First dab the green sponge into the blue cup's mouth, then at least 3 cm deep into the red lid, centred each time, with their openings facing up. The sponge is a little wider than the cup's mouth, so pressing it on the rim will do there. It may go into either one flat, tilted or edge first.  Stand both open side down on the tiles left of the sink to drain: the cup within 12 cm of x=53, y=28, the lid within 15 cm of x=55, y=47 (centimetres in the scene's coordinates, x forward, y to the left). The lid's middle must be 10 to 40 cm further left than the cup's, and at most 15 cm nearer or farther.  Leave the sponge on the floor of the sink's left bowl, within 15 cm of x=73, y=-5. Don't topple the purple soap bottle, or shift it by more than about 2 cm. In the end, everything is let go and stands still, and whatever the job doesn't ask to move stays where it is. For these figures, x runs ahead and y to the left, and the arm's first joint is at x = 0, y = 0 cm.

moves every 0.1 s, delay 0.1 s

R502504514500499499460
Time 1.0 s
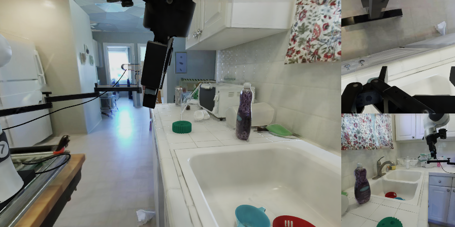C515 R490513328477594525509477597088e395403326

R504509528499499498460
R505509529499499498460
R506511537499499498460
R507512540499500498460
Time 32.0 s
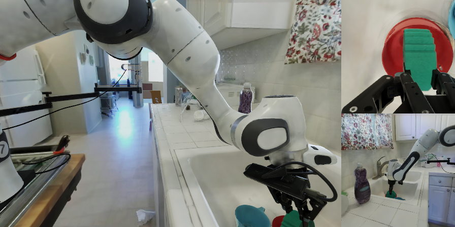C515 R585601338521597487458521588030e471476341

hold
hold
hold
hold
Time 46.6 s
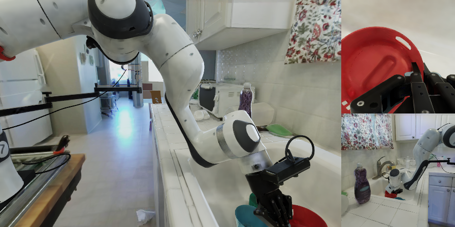C515 R574605329528581448410503456007e469476354

hold
R502502501
R503502501
R503501501
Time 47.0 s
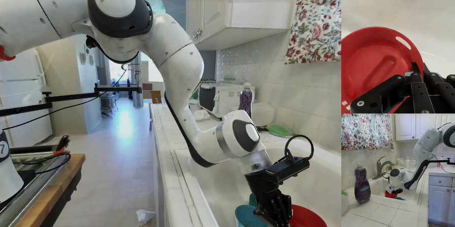C515 R574605329529580448411503455007e468475354

R502501500
R502501500
R501502500
R501502500
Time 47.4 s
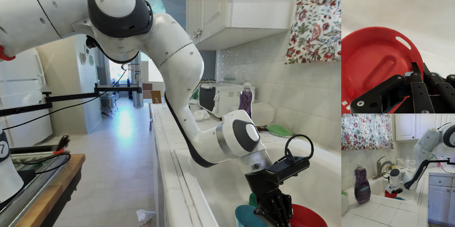C515 R574605329529580448411503455007e468475354

R501502500
R505488503503504497493
R509475506507507494493
R514456510511511490493
R516440513514515488493
R515432514517517487493
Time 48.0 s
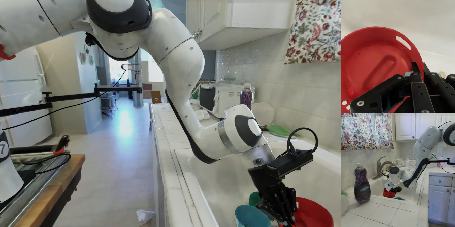C515 R578599331533581451409512460007e468472353

R512429515518518487493
R508432516519518488493
R505435518520518488493
R499443523520518488493
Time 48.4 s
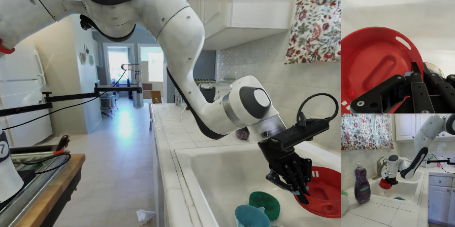C515 R586578335538582458408532478007e465460352

R494449528520518488493
R485459535520518488493
R479465540520518488493
R472474543518517489493
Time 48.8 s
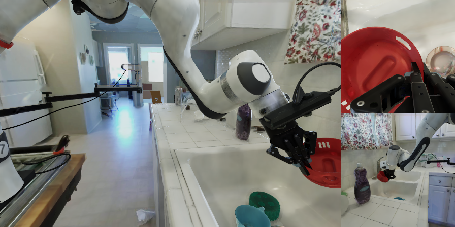C515 R588563343545583466412548500007e461449353

R467480543517516490493
R469486534513513492493
R468490533512513493493
R468493532512512492493
